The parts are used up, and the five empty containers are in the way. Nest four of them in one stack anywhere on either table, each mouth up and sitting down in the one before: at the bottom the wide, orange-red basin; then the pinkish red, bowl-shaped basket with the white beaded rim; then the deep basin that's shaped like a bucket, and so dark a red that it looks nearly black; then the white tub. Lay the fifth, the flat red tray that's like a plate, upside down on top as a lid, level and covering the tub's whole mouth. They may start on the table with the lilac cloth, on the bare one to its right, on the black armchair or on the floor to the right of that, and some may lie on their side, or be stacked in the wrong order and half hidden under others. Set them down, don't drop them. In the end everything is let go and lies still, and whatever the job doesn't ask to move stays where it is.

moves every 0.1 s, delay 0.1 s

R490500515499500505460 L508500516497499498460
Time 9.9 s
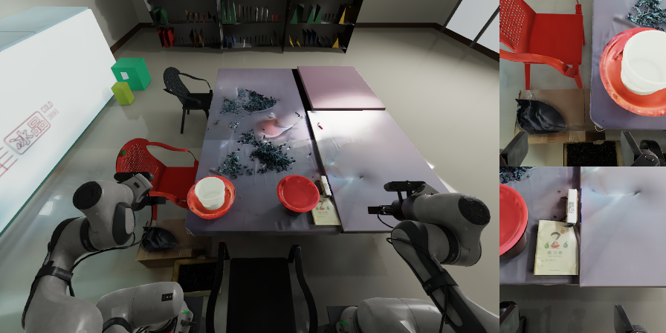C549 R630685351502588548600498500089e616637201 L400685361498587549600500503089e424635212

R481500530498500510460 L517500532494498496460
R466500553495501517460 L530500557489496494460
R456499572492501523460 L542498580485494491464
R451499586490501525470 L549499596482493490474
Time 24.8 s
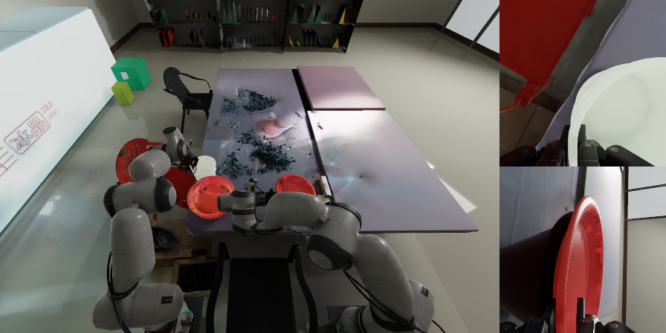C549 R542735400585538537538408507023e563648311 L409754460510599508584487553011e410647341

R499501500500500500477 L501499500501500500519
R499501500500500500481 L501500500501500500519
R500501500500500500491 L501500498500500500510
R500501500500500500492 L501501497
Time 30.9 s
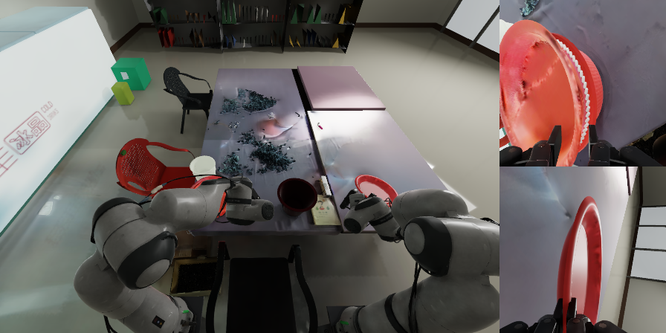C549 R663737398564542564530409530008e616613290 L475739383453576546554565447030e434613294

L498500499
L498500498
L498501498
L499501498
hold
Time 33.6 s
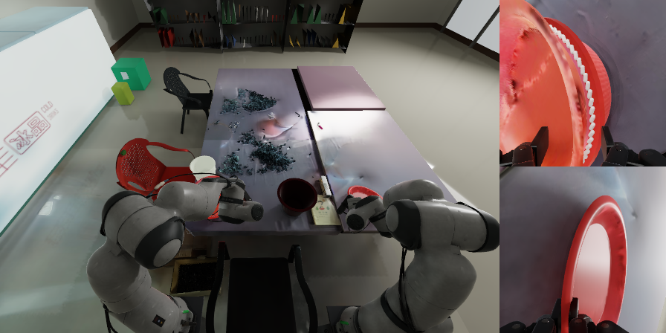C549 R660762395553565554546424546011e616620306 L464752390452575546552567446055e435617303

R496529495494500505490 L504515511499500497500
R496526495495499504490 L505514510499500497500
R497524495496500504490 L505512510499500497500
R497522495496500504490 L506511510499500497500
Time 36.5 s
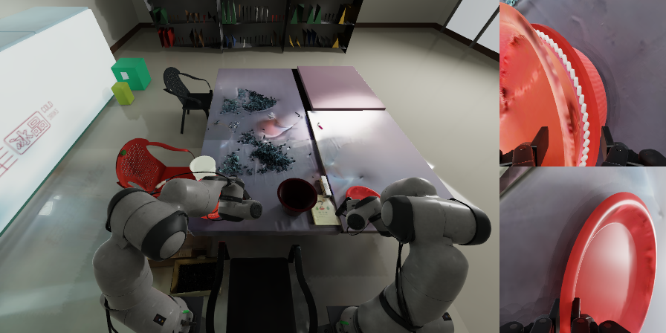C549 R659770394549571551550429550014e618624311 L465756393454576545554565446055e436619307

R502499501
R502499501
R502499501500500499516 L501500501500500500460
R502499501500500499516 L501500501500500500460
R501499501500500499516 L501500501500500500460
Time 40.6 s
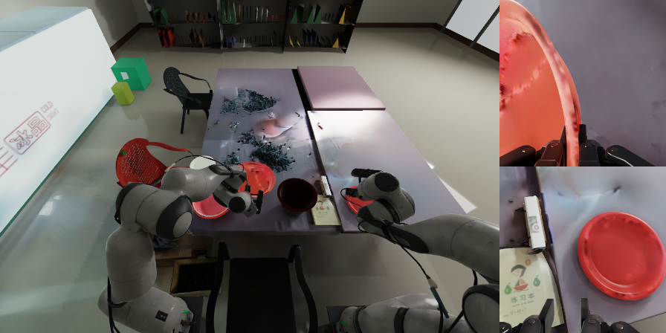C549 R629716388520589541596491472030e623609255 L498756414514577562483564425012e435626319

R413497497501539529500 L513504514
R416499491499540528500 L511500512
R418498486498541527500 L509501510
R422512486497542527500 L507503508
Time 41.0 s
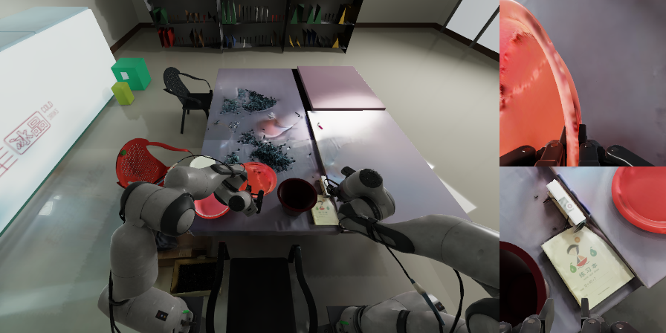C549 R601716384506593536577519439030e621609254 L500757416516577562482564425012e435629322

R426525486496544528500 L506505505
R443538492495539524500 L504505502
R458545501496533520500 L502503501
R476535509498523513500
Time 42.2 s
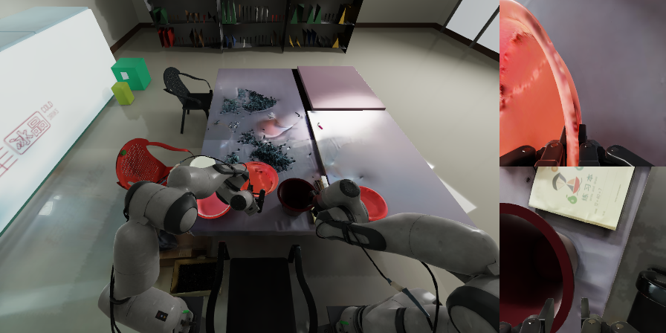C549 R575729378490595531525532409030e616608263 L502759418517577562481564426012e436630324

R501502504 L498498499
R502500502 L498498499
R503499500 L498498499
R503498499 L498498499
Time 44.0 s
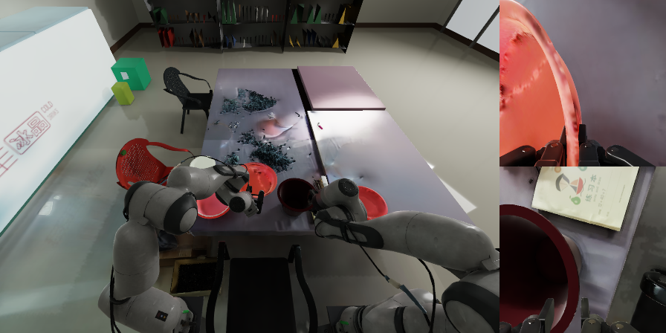C549 R575729380490594531525533409030e615608264 L501761416516577562483564425012e436631324

L505521502498498496490
L505520504498498496490
L507518505498498497490
L507518507498499497490
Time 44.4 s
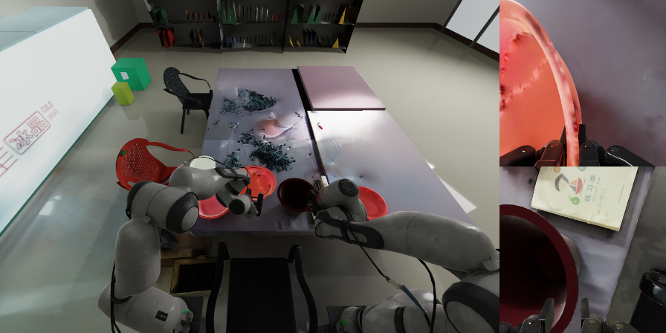C549 R575729380490594531525533409030e615608264 L500766415516578561483563424012e437632326

L507517507498499496490
L508518507498499496490
L508516507498498496490
L507513508498498496490
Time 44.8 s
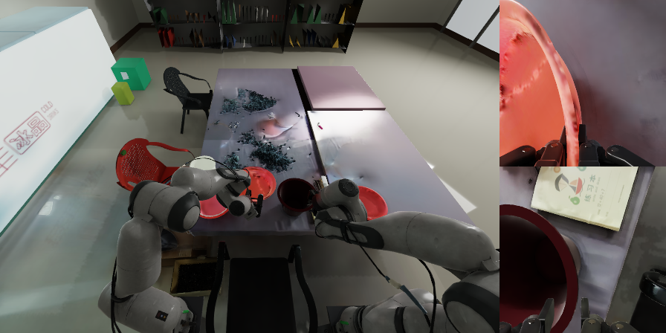C549 R575729380490594531525533409030e615608264 L500768415516578561484563424012e437634327

L507510507499499496490
L507508507499499496490
L507507507499499497490
L507507507498499497490
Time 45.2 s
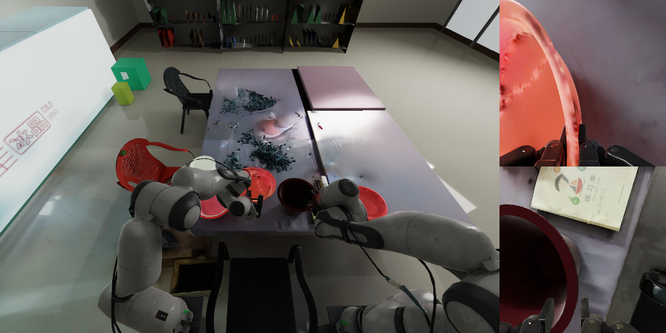C549 R575729380490594531525533409030e615608264 L501769415517578561484563424012e437635328

L506507506498499497490
L504507504
L502505501
L502502499
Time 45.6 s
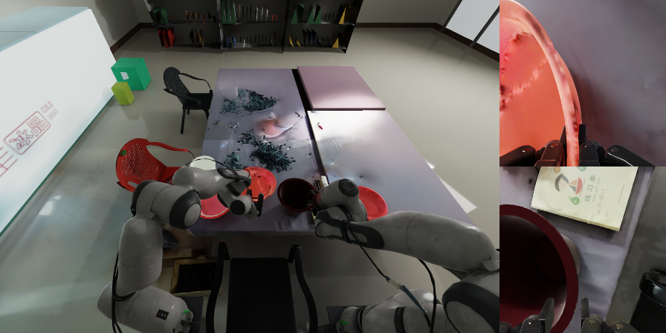C549 R575729380490594531525533409030e615608264 L502771417517578560486563423012e437636330

L502499498
L501498497
L500498497
L500499497
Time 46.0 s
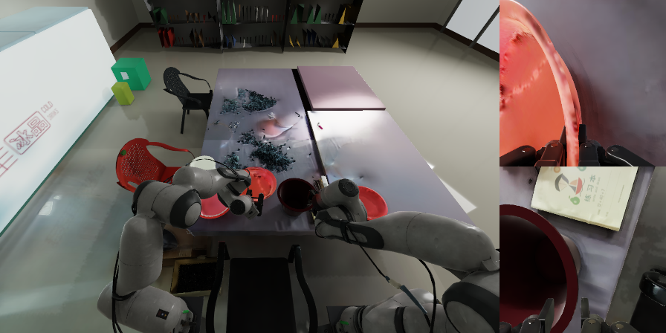C549 R575729380490594531525533409030e615608264 L502771417518578560487562423012e436637331

L499499498
L499499498
L499499498
L498499498
L498499498
L498499498500500501528
L498499498500500501528
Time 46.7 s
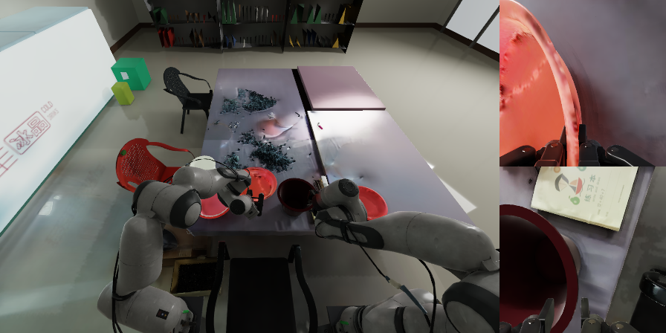C549 R575729380490594531525533409030e615608264 L503771417519578560487562423012e436637331

L498499499500500501528
L498499499500500501526
L497499499501500501516
L498499499501500501507
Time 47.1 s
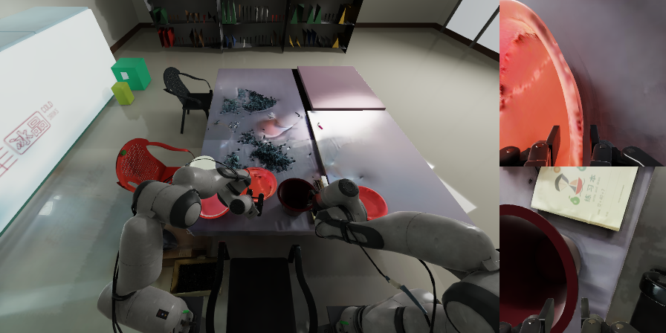C549 R575729380490594531525533409030e615608264 L502771417519578559487562423036e436637331

L498500499
hold
hold
hold
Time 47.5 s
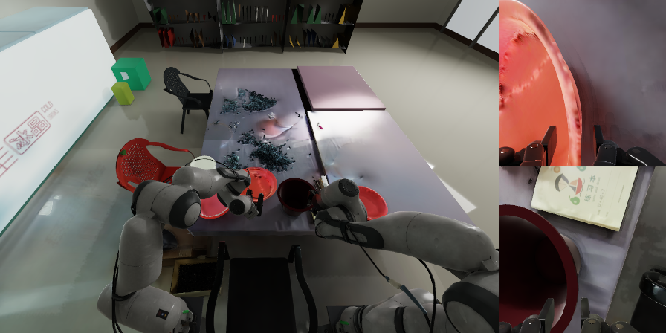C549 R575729380491594531524533409030e615608264 L502771416519578559486562422040e436637331

hold
hold
hold
hold
hold
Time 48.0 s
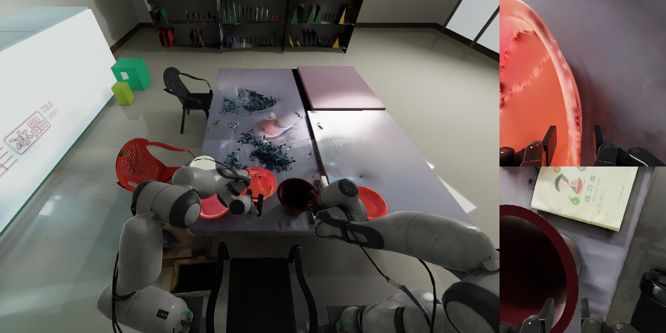C549 R575729380491594531524533409030e615608264 L502771417518578560486562423040e436637330

hold
hold
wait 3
L499492494
L498484488
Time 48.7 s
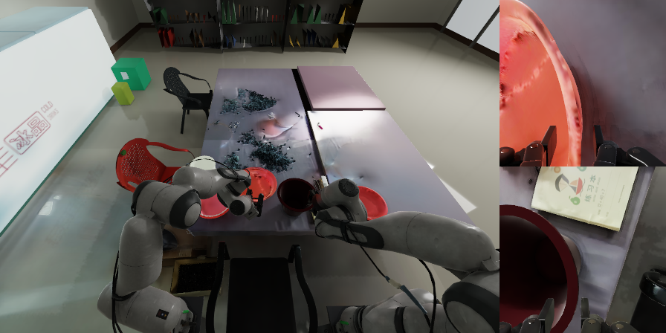C549 R575729380490594531524533409030e615608264 L502771417518578560486562423040e436636330

L496472480499498499500
L494461473
L487448470494494499500
L486454474493494499500
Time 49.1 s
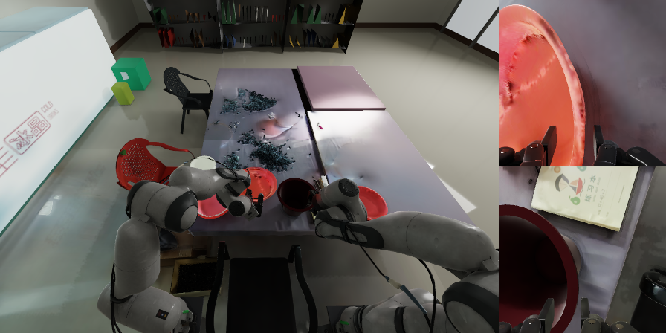C549 R575729380491594531525533409030e615608264 L501764413517578560487563423040e435631325

L481450477491492500500
L481458482492493500500
L465465471489490500500
L450469460486487500500
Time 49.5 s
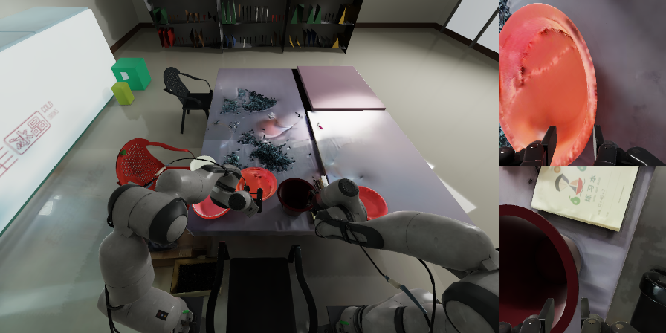C549 R575729380491594531525533409030e615608264 L497751407512582556495557418040e432621313

L433480449484484500500
L422487444484483501500
L416492441485483502500
L417494440486483503500
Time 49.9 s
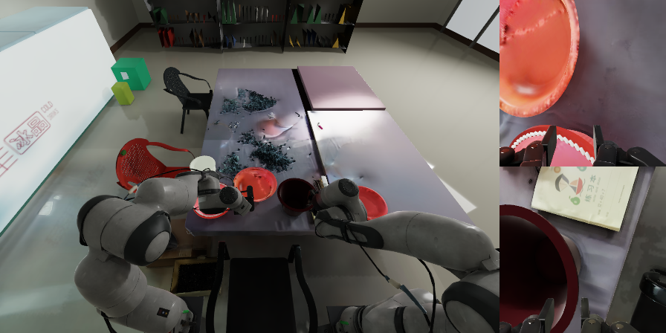C549 R575729380491594531525533409030e615608264 L480746395504590544511544411040e426614299

L429494447488485503500
L440493455491487503500
L462493473495492501500
L480493487498497500500
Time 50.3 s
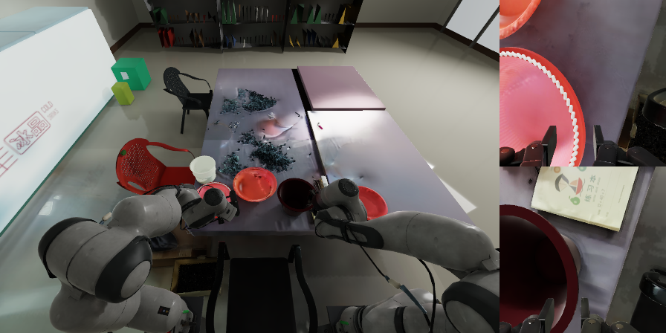C549 R575729380491595531525533409030e615608264 L458746378493595532526532409040e422609282

L493495497
L498496502
L500497504
L501497505
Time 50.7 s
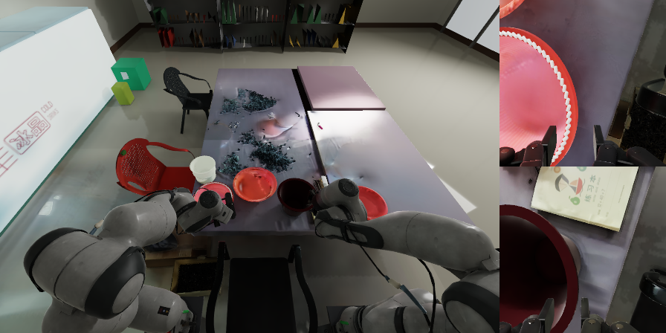C549 R575729380491595531525533409030e615608264 L456745376493595531527532409040e421608277

L501497505
L501497505
L501498505
L500498505
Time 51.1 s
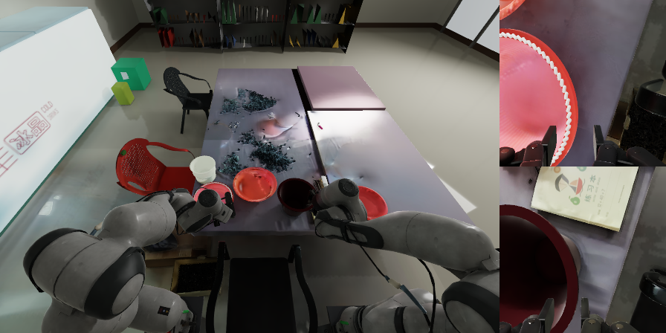C549 R575729380491595531525533409030e615608264 L456745376494595531527531409040e421608277

L500499504
L501500502
hold
L501502500
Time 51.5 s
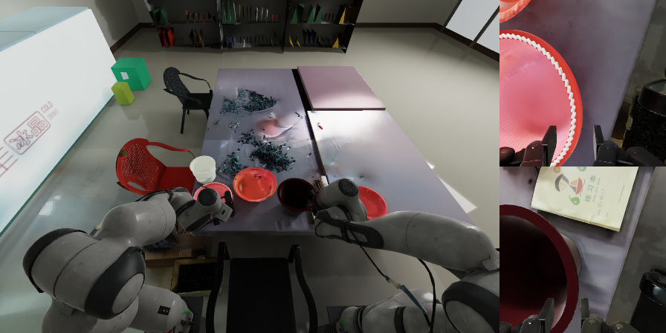C549 R575729380491595531525533409030e615608264 L456744378494595531526532409040e421608277

L501502499
L500502500
L501502500
hold
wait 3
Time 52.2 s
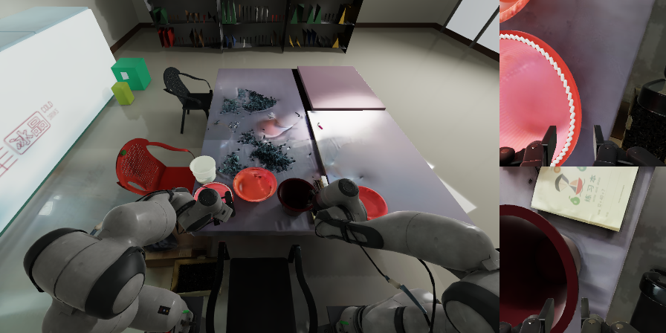C549 R575729380491595531525533409030e615608264 L456744377494595531526532409040e421608277

hold
hold
hold
hold
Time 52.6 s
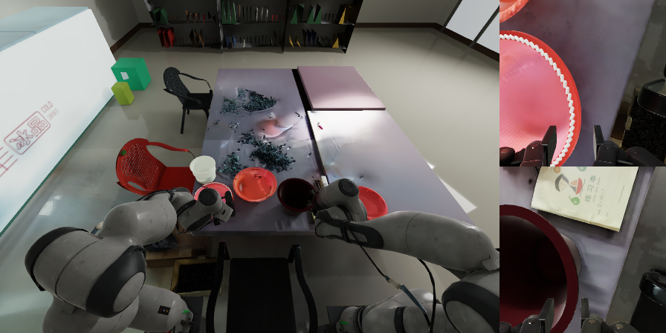C549 R575729380491595531525533409030e615608264 L456744378494595531526531409040e421609278

hold
L498513506500499500506
L496526512500499501506
L495536516
L499533516
L503532515
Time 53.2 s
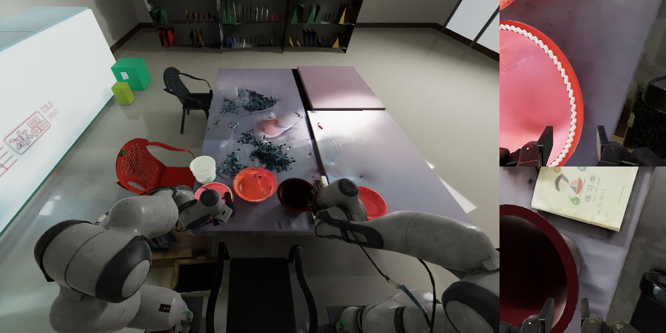C549 R575729380491595531525533409030e615608264 L454750379491595531527532409046e422609284

L505528513
L505524511
L504521510501502498500
L503518508501502498500
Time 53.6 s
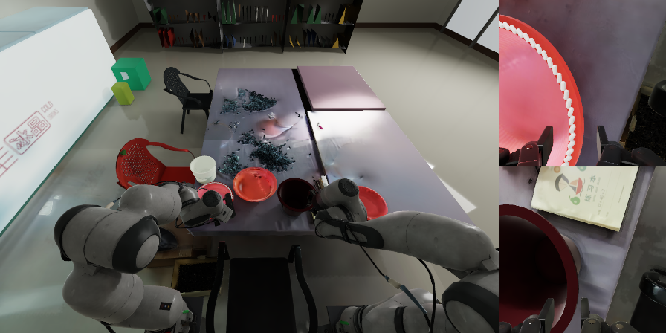C549 R575729380491595531525533409030e615608264 L454758382490595530527531409046e422612295

L502515507501502498500
L502513506501502497500
L503511505501502497500
L503511505501502498500
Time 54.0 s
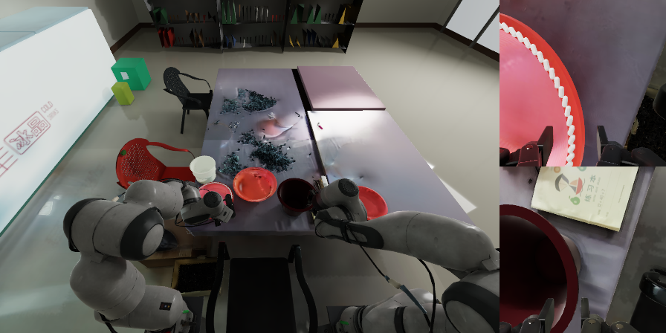C549 R575729380491595531525533409030e615608264 L453762384491595530528531409046e422614301

L503510504
L503507503501502498500
L504505502501502498500
L504502501501502498500
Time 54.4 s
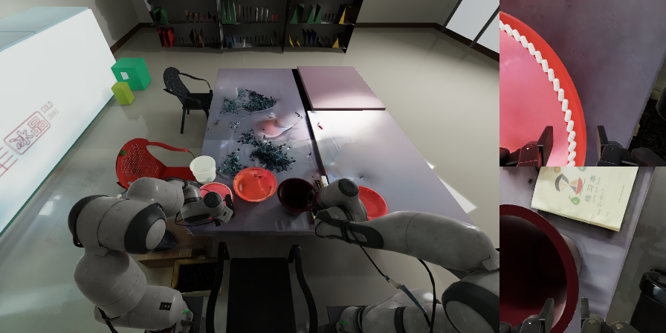C549 R575729380491595531525533409030e615608264 L453764385490595529528531409046e422615304

L504501500501502498500
L504501500501503498500
L503501499501503498500
L503501499
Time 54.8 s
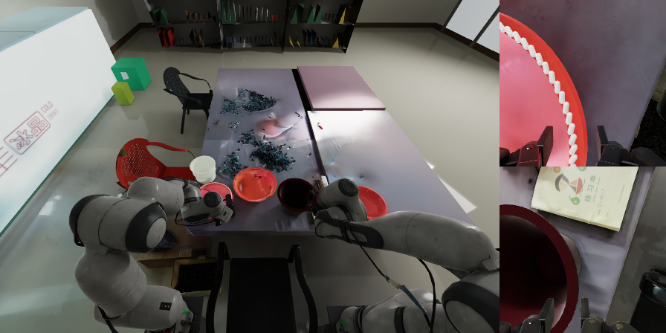C549 R575729380491595531525533409030e615608264 L454765386491595530527531409046e422615305

L502501498
L502500497
L501500497
L501499498
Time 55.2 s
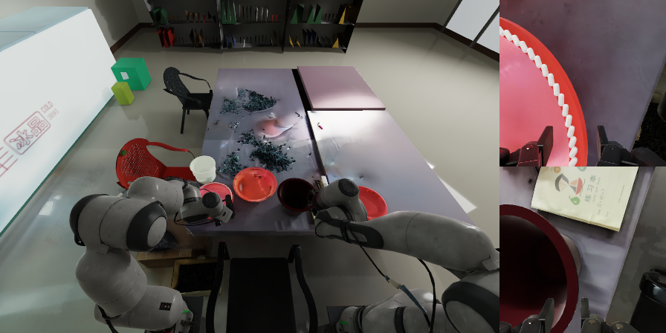C549 R575729380491595531525533409030e615608264 L454765386493595530526531409046e422615305

L500499498
L499499498
L498499498
L498499499
hold
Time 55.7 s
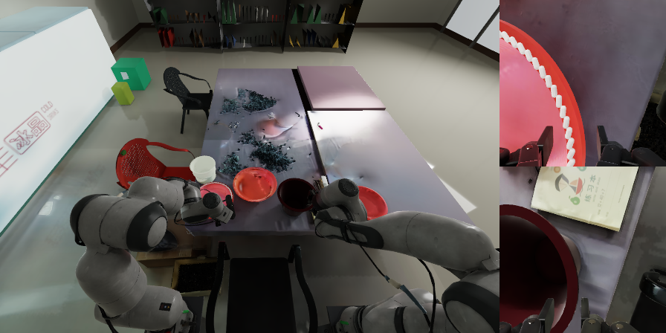C549 R575729380491595531525533409030e615608264 L454765385493595530526531409046e422615305

hold
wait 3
L500499499500499500460
L500499499500499500460
L500499499500499500460
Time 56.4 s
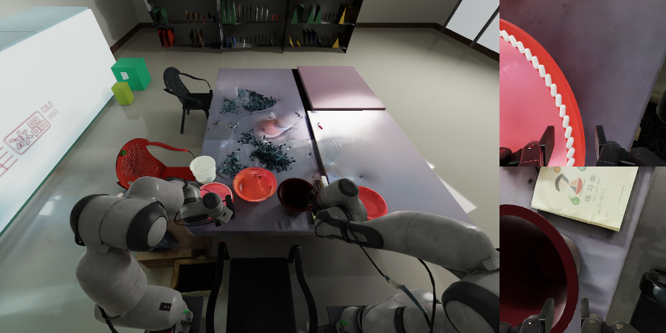C549 R575729380491595531525533409030e615608264 L454765385493595530526531409039e422615305

L500499500500500500466
L500499500500500500476
L500499500500500500480
L500499500500500500480
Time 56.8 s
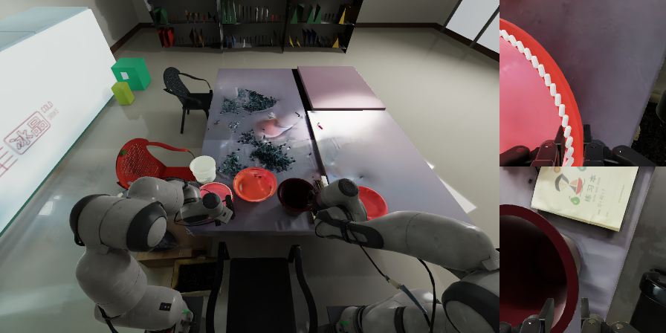C549 R575729380491595531525533409030e615608264 L454765385493595530527531409020e422615305

L500499500500500500480
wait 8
L500486500
L501473501
L505451505501507501490
L501456505501508502490
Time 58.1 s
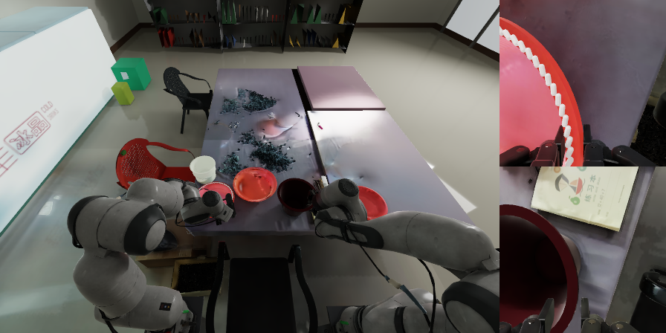C549 R575729380491595531525533409030e615608264 L456762386495595529527530408020e422614302

L502443507502512503490
L518448520501521504490
L535452534501530504490
L554469549501535504490
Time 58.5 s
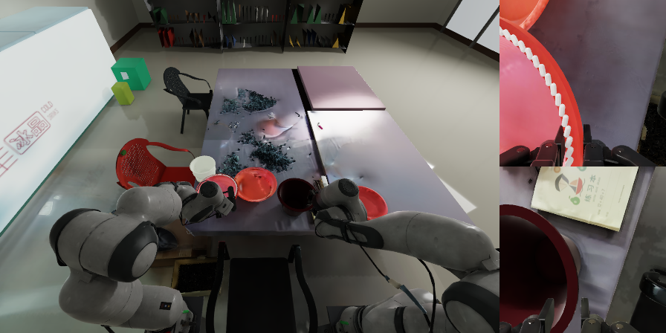C549 R575729380491595531525533409030e615608264 L460746390499595532514531406020e423611291

L568485559500537503490
L576500566498537502490
L580510571496537502490
L572515568496532501490
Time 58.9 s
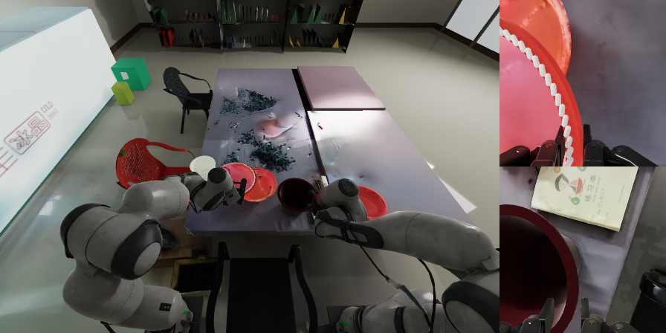C549 R575729380491595531525533409030e615608264 L477737402508594534478534409020e425612296

L563516563496527501490
L542515546497518500490
L524513531497510500490
L511510520498504500490
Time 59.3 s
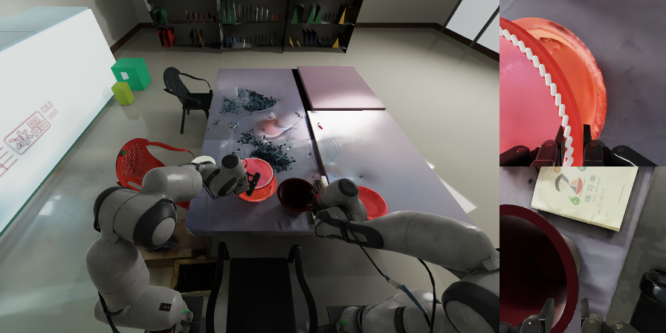C549 R575729380491595531525533409030e615608264 L494739416515594529455533417020e427619311

L504507513
L502504510
L501504509
L501504508
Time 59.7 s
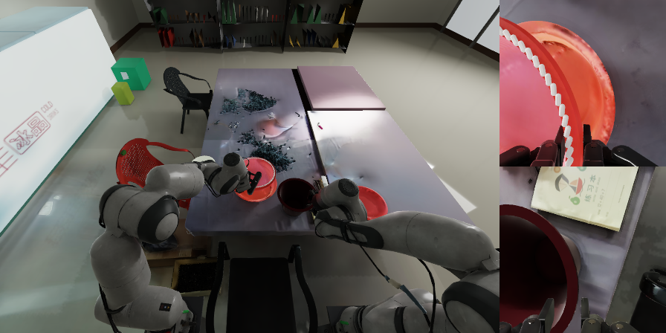C549 R575729380491595531525533409030e615608264 L495740418516595528453532418020e428621315

L501505506
L501504504
L500502502
hold
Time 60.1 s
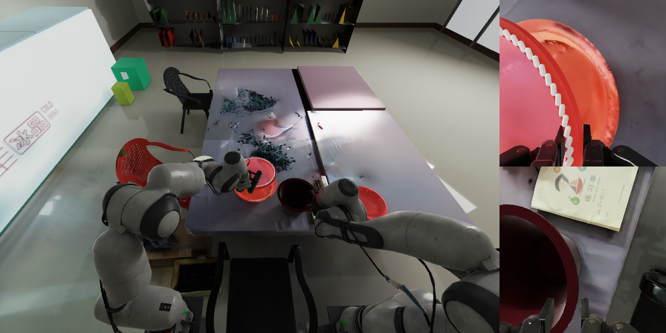C549 R575729380491595531525533409030e615608264 L496741420516595527453531417020e428623317

hold
L498498499
L498498499
L498499499
L498499499
L498499499
L498499499
L498499499
R498513504499500500525 L498513497502500500490
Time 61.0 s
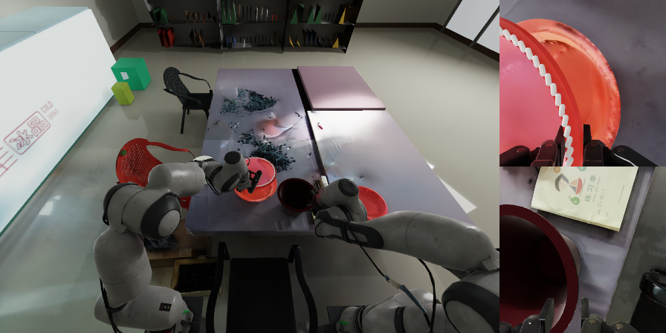C549 R575729380491595531525533409030e615608264 L496741420516595527454531417020e428623317

R496527508499500500525 L497528496
R495537511499500499522 L498539494503500499490
R495536513500499499512 L500537496503499498490
R494535516 L504536498503498497490
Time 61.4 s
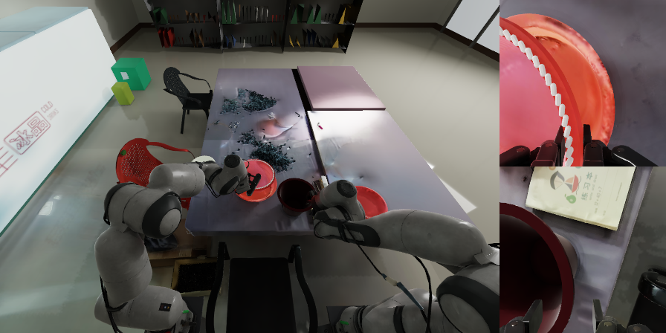C549 R575734380491595530524531408054e614608268 L494746419515595528452531418020e428624319

R494531517 L506531499502498497490
R494527516 L506527500502498497490
R495524515 L506524501502498498490
R495521513 L505521501502498498490
